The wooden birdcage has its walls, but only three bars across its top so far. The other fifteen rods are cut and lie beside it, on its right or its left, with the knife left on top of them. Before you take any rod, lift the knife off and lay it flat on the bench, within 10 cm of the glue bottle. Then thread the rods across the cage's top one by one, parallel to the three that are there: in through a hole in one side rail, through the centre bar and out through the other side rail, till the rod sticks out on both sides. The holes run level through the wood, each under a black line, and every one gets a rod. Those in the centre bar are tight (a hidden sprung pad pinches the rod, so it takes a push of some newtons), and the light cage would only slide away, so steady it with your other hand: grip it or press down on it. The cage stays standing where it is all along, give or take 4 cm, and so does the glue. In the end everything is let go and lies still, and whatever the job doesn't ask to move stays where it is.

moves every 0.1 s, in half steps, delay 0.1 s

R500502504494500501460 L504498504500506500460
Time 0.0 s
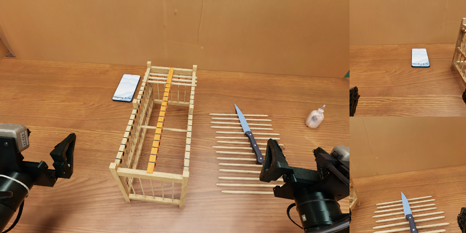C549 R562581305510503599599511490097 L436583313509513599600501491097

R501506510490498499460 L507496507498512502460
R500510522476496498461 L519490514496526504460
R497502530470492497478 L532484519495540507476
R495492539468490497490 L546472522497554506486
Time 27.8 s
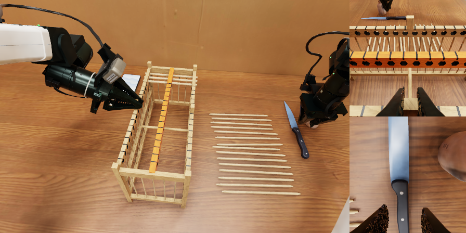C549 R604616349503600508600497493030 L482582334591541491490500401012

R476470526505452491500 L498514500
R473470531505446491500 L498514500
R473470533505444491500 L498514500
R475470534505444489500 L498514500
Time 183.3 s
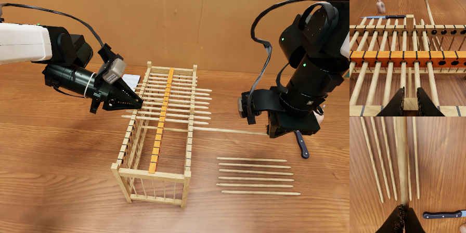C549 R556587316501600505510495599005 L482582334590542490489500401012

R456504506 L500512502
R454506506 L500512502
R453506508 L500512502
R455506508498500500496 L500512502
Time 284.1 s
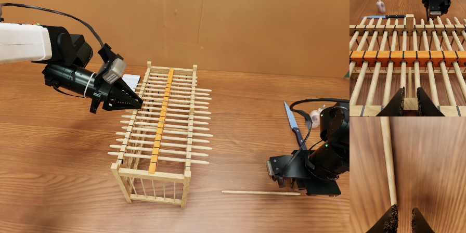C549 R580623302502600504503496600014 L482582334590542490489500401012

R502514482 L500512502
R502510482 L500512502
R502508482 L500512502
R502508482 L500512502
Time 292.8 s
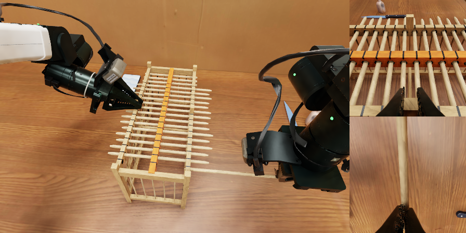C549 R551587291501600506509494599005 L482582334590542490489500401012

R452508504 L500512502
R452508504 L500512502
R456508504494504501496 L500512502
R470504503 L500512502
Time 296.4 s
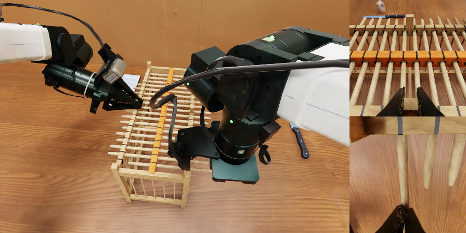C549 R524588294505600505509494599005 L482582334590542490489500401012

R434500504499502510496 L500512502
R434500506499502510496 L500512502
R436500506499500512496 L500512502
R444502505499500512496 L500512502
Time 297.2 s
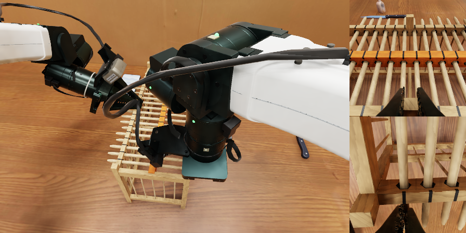C549 R514588295505600506510493599008 L482582334590542490489500401012

R542498496497498506506 L500512502
R577496487 L500512502
R601492483500496496500 L500512502
R583490488503496494500 L500512502
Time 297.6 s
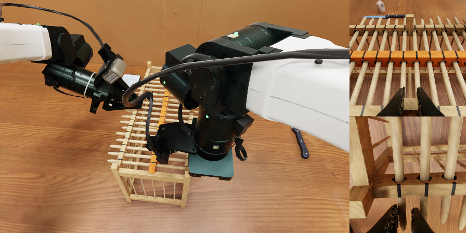C549 R520588295499600504512496599014 L482582334590542490489500401012

R577486489503494494500 L500512502
R577486485501494492500 L500512502
R579484483501494492500 L500512502
R569482484501492494500 L500512502
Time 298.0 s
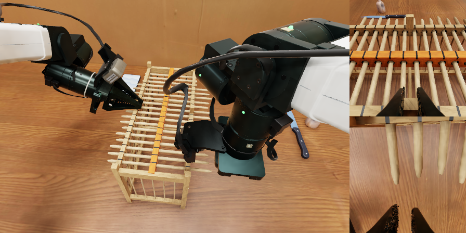C549 R530585295500600505513495599014 L482582334590542490489500401012

R561486484501492494500 L500512502
R551492485501492494500 L500512502
R545492484501494494500 L500512502
R543494482499494494500 L500512502
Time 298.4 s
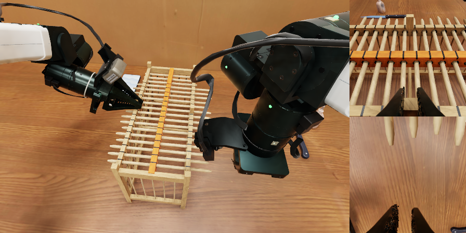C549 R535583295500600506511494599014 L482582334590542490489500401012

R541494482499496494500 L500512502
R539494484499496494500 L500512502
R539494482499496494500 L500512502
R537492483499496494500 L500512502
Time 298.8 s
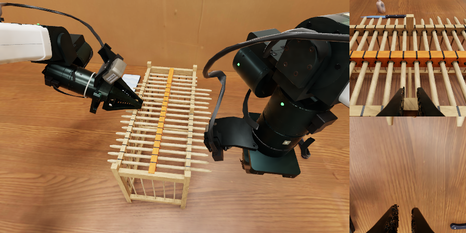C549 R538583295500600505511495599014 L482582334590542490489500401012

R531494483501496494500 L500512502
R525494486502496496500 L500512502
R523496486 L500512502
R521496486 L500512502
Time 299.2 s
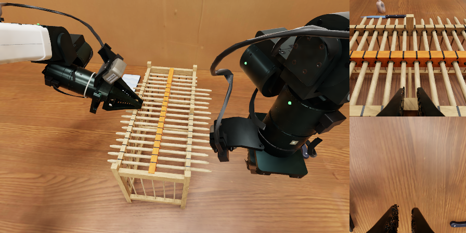C549 R539582294500600505510495599014 L482582334590542490489500401012

R519496486 L500512502
R519496486 L500512502
R517498486 L500512502
R511502491 L500512502
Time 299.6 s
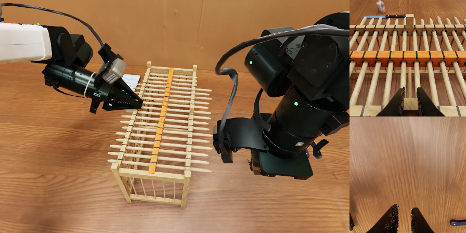C549 R541582293500600506509494599014 L482582334590542490489500401012

R508504495 L500512502
R504502500 L500512502
L500512502
L500512502
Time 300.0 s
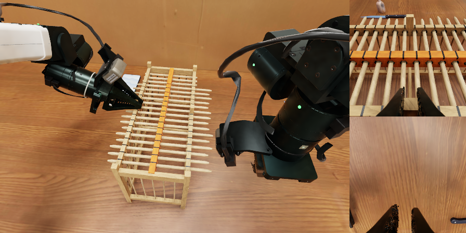C549 R541582293502600505509494599014 L482582334590542490489500401012

L500512502
L500512502
L500506500498500500529
L500500498498500500529
L500490500500500498521
L499484506
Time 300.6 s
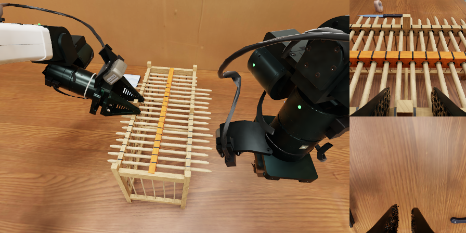C549 R542582293502600505509494599014 L482582332590543489489498401039

L493466509
L487450511
L473434514506496495500
L466420521511492491500
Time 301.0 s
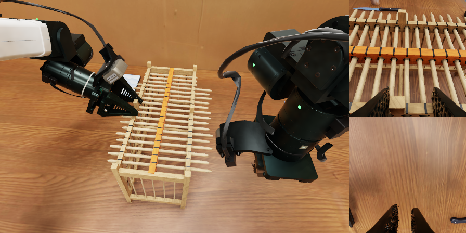C549 R542582292502600505509494599014 L480582330586550485488491401039

L458416528516488482500
L459416530518486476500
L464416527522488474500
L472416529524490474500
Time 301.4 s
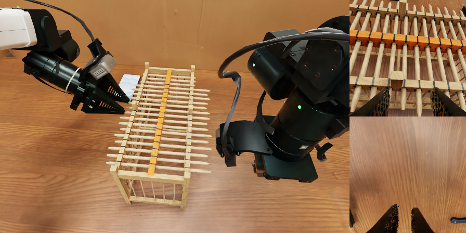C549 R542582292502600505509494599014 L472580330584553487493487401039

L480416528526490474500
L486420527526490474500
L488420525524490474500
L490418525524490474500
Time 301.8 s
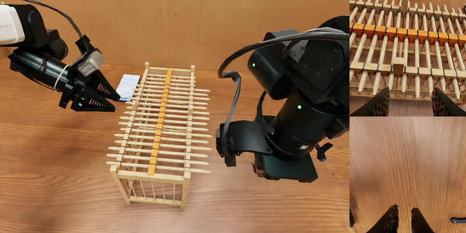C549 R542582292502600505509494599014 L467578330584553489494488401039

L490418527524490474500
L490418527524488474500
L492420527524488474500
L496422526524490474500
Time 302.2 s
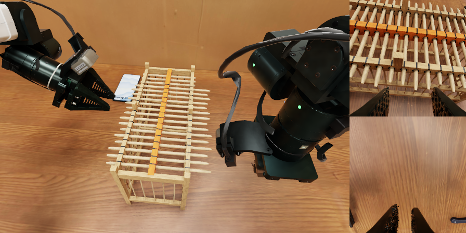C549 R542582292502600505509494599014 L465577330584553490496488401039

L502422526524492474500
L504424526526492476500
L507426528524490476500
L506426526524490474500
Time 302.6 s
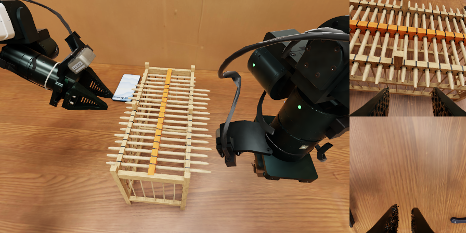C549 R542582293502600505509495599014 L464577330584553490496488401039

L506426526524490474500
L508430523520492474500
L512440517516494476500
L513458513510496479500
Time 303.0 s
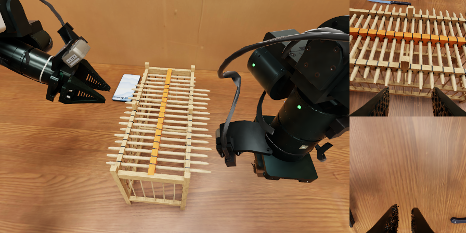C549 R542582293502600505509495599014 L464571333586550496498496400039

L513472507504496482500
L509480505503496486500
L506486503501498490500
L504492500497498494500
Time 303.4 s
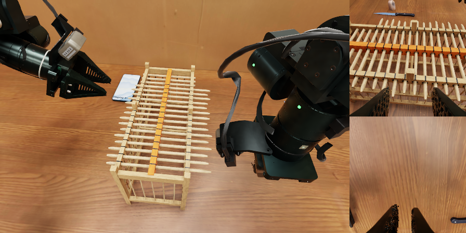C549 R542582293502600505509495599014 L465568334589545499499499400039

hold
hold
L500504498
L500504498
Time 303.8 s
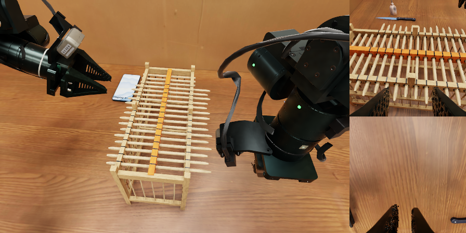C549 R542582293502600505509495599014 L465567334590543499499499400039

L500504498
L500504498
L500504498
L500504498
L500504498
L500504498
L500504498
L500504498
L500504498
L500504498
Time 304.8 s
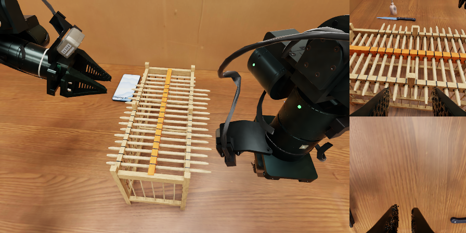C549 R542582293502600505509494599014 L465567334590543499499498400039

L500504498
hold
hold
hold
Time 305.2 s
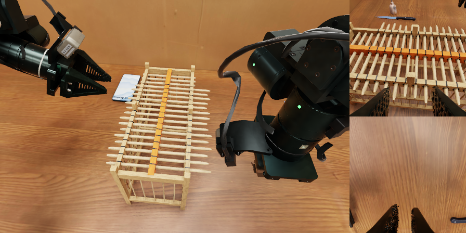C549 R542582293502600505509494599014 L465568334590544499499498400039

hold
hold
hold
hold
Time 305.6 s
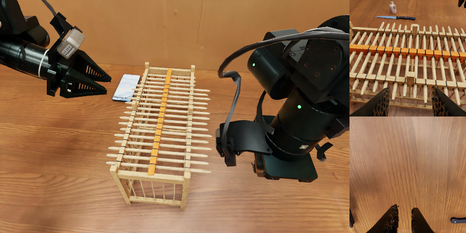C549 R542582293502600505509494599014 L465568333590544499499498400039

done
